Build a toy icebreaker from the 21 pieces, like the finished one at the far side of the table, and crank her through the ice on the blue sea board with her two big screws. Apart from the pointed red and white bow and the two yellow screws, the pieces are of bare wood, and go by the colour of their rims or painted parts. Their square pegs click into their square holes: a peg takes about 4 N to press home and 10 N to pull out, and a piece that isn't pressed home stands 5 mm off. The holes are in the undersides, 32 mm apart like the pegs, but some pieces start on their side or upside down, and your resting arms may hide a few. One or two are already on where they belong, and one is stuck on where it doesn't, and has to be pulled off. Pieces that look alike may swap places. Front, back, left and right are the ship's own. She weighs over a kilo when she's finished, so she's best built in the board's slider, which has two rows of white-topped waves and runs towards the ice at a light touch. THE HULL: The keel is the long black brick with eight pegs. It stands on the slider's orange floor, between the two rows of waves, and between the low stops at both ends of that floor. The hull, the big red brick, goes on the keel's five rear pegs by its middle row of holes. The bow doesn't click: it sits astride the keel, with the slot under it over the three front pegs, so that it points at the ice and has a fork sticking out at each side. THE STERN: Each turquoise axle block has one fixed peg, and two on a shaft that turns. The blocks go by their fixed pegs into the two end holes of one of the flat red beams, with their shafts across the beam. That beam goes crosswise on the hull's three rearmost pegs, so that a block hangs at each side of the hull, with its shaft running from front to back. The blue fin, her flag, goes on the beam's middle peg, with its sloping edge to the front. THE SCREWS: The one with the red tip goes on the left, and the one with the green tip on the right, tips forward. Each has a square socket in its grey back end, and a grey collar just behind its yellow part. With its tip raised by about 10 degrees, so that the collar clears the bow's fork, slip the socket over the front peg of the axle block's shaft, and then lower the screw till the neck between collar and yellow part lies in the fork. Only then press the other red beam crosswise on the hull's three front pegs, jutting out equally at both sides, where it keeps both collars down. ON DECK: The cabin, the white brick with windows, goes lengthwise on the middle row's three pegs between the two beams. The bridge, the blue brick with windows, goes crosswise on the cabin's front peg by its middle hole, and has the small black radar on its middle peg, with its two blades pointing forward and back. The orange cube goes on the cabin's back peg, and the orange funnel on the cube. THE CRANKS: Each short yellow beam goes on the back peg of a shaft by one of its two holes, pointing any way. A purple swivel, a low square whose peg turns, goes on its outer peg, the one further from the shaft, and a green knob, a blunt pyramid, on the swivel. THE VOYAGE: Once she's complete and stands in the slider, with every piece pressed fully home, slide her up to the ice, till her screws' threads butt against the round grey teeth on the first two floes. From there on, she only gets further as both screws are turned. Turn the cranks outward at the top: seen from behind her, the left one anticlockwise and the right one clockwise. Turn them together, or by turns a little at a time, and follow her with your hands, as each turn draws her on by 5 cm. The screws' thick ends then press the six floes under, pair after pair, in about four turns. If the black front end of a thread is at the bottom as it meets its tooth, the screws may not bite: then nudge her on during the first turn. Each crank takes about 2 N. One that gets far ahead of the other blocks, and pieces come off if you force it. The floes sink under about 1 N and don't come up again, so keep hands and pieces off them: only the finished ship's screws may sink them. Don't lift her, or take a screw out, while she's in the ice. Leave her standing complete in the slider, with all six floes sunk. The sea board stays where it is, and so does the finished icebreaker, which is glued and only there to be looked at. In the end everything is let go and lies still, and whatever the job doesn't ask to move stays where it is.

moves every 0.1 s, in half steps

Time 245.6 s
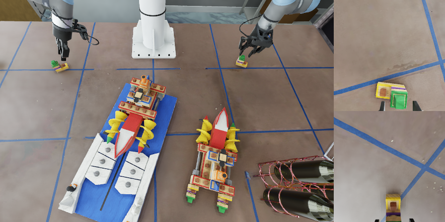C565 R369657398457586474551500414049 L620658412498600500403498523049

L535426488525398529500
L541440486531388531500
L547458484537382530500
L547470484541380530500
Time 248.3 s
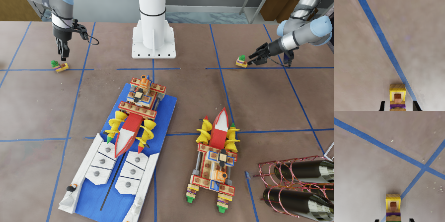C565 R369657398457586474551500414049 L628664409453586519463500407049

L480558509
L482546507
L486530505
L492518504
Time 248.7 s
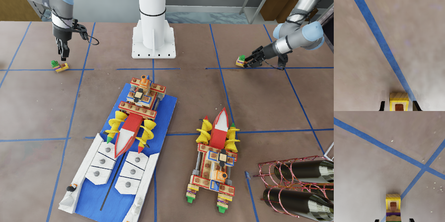C565 R369657398457586474551500414049 L626671410453586519463500407049

L496510502
L498504502
hold
hold
hold
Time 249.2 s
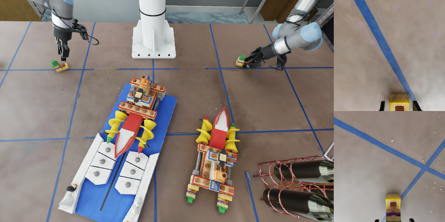C565 R369657398457586474551500414049 L626672410453586519463500407049

R515490489 L500500500500500500460
R527480479 L500500500500500500460
R558460461 L500500500500500500460
R583442444
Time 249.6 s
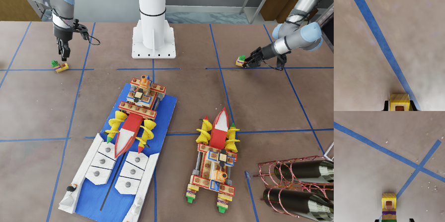C565 R372655395457586474551500414049 L626672410453586519463500407034

R614422421500502498500 L500500500500500500462
R638406404500506496500 L500500500500500500469
R659398389500510494500 L500482500500500500469
R672392380500514492500 L500464500500500500469
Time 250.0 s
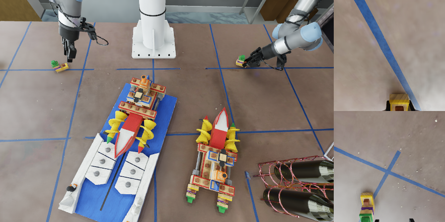C565 R388645385457587475549499413049 L625672410453586519463500407031

R678392374500520490500 L486432495488506501490
R682392372501524488500 L476408491476514503490
R684396370501528488500 L429400473452526504490
R686398368501532486500 L388402457434538505490
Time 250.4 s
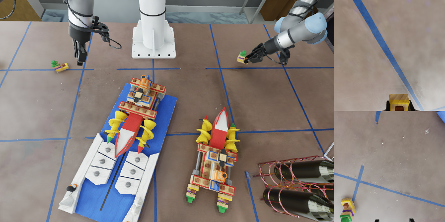C565 R410633370459589479540497409049 L622662409453587513458491409031

R690402366501536484500 L344416443420546502490
R690406366501538484500 L315430434412550498490
R692410366501542484500 L299444427410550494490
R694414365501544484500 L289456424410550490490
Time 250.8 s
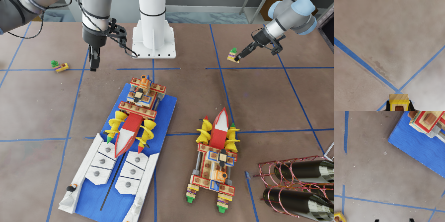C565 R432622354462592486525496403049 L601654401454588491442462428031

R696420365503546484500 L285464422411550484490
R696426363503550482500 L281472422413548480490
R698434363503552484500 L281476420415546474490
R700442361505554484500 L281480420415546470490
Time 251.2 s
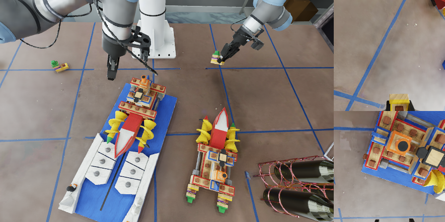C565 R456614337467594494505496400049 L575651391456584468426446459031

R703456359505556484500 L281484418417544466490
R703470359507556486500 L281486418418542462490
R688502368507552488500 L282490414420540458490
R674532376504546490500 L282492412420538454490
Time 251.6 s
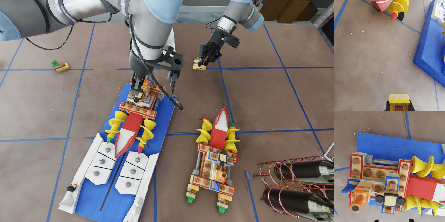C565 R477611323471596503484498401049 L552650382460577450416448488031

R628566406504534492500 L286496408420534448490
R587590434502522496500 L288496406422532444490
R546592462502512498500 L302498405424528443490
R519586481500506498500 L316498406429526441490
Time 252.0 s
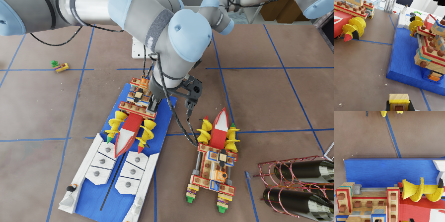C565 R492620311475596508471500404049 L523650369467563430406471518031

R508562494 L350498407440520447490
R504542502 L380498409450516454490
R498526502 L418498416465510466490
R498516504 L445498423479506479490
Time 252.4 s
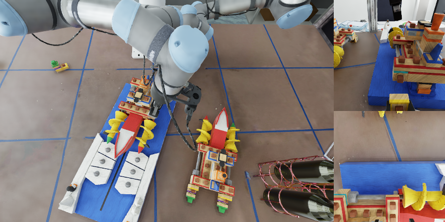C565 R493625311475597508470500405049 L508650359473552419404495529031

R498510504 L468498445489502487490
R498508504 L484498463494502494490
R498506502 L493498480
L496500490
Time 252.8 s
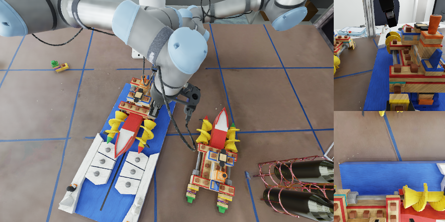C565 R493626311475597508470500405049 L505650354474550418405499530031

L498500494
hold
hold
hold
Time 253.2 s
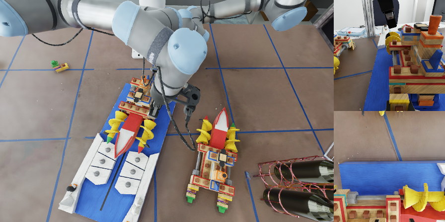C565 R493627311475597508470500405049 L505650353474550418405500530031

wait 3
R504512498
R508526496
R508548496
R510566498
R504570500
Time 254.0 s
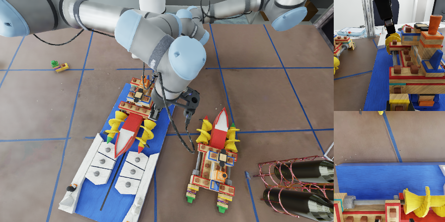C565 R493632310475597508470500405049 L505650353474550418405500530031

R498572504
R492562504
R492552504
R494536504
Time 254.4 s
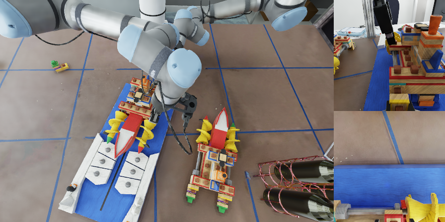C565 R493639311475597508470500405049 L505650353474550418405500530031

R496522502
R498514502
R498508502
R498504502
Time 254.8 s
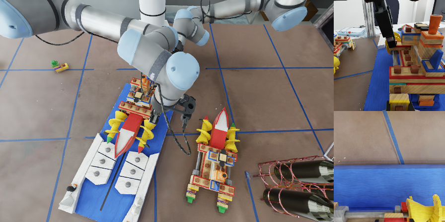C565 R493641311475597508470500405049 L505650353474550418405500530031

hold
hold
hold
hold
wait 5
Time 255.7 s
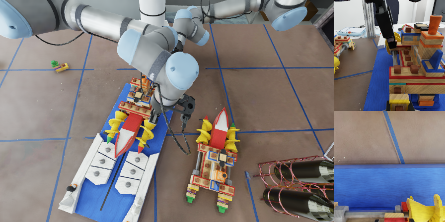C565 R492641311475597508470500405049 L505650353474550418405500530031

R500500500500500500460
R500500500500500500460
R500500500500500500460
hold
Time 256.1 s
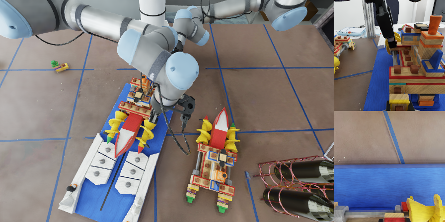C565 R492641311475597508470500405035 L505650353474550418405500530031

R500500500500500500462
R500500500500500500469
R500500500500500500469
R500500500500500500469
L500500496
L500500492
L499500488
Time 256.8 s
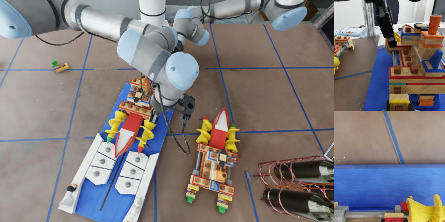C565 R492641311475597508470500405031 L505650353474550418405500530031

L499500486
L497500486
L497500488
L496500490
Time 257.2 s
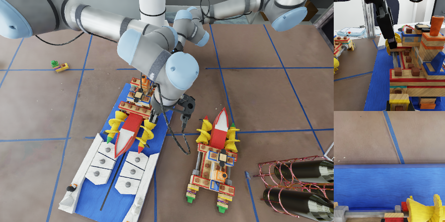C565 R492641311475597508470500405031 L504650351474550418405500530031

L498500490
L496502490
R502500500 L497502488
R502500502 L497502486
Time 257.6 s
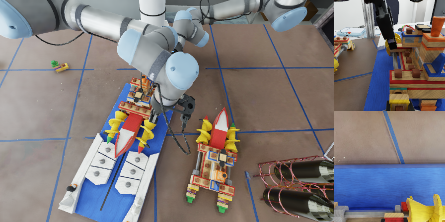C565 R492641311475597508470500405031 L504650350474550418405500530031

R504500502 L497500486
R504502504 L497500486
R504502504 L497498486
R504502504 L499498486
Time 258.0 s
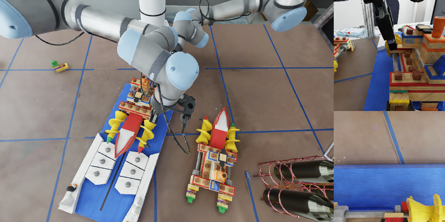C565 R492641311475597508470500405031 L504650349474550418405500530031

R504502506 L499498488
R504502506 L498498492
R504500506 L500498494
R502500502 L500500496
R500500500 L500502500
L500502500
L500502500
L500500498
hold
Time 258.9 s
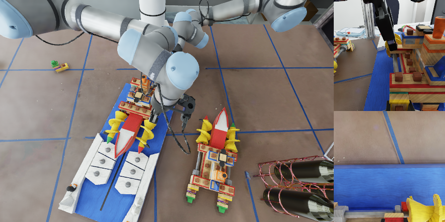C565 R492641311475597508470500405031 L503650348474550418405500530031

R500500500502500500519 L500500500500498500514
R500500500502500500519 L500500500500498500512
R506480498502500500519 L505490516500498500513
R510462496500500500519 L511480533500500500513
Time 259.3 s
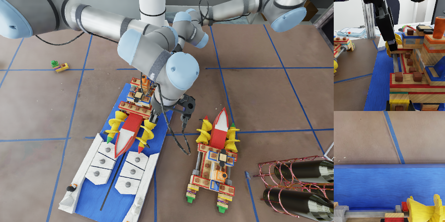C565 R493641311475596508470501405040 L504649349474550418405500530038

R505426476500500500517 L518466543510500496511
R500394456 L522454551522500493500
R466358454498496500500 L534450544549500484500
R434334459498490502500 L542452538573500477500
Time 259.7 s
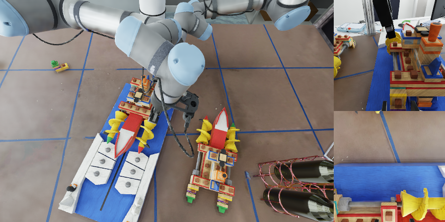C565 R493633309475596508470501404050 L505646353475556421405500530043

R388336491496480504500 L555460524593500470500
R353346521496472506500 L565468517606498467500
R319378556496464508500 L572474511608498467500
R302402581496458510500 L572476509606496467500
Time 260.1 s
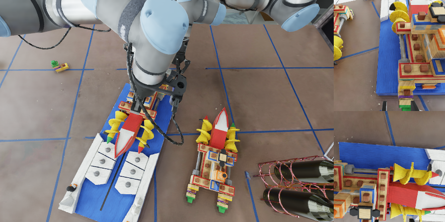C565 R480613308473596505479499402050 L511642355484584448405501531043

R293430603496456510500 L568476507595496470500
R289452617495454512500 L562476505585496474500
R288472627495454512500 L554476502569498481500
R292488637495454514500 L546478500555498484500
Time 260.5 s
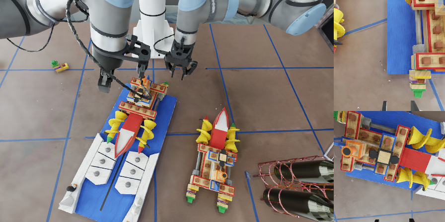C565 R452605323468595496500496400050 L520640356497599488405501530043

R295502643495454514500 L532482499536498492500
R299514645497456516500 L520488499522498495500
R303526649497456516500 L512494499512498497500
R307534650497458516500 L506498498
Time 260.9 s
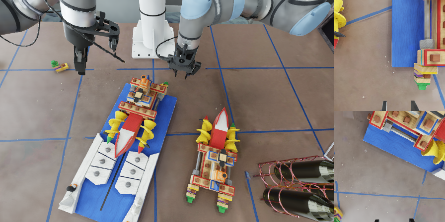C565 R428607340464592489519495402050 L523638356500600500404500530043

R311546652499460516500
R315554654499462516500
R323564654499464514500
R327574654499466514500
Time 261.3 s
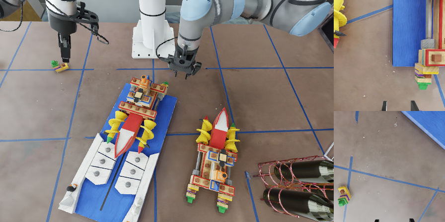C565 R405614359460590482535497406050 L523638356500600501404500529043

R337588653499468512500
R343598653499472512500
R355614650500476510500
R365628648500480510500
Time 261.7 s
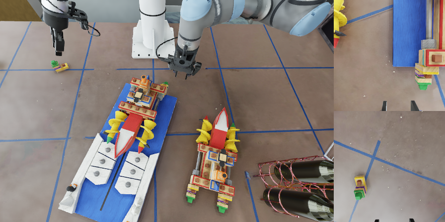C565 R389625375458588478545499411050 L523638356500600501404500529043

R386638637500484506500
R402646628500490504500
R423642603500494502500
R440634583
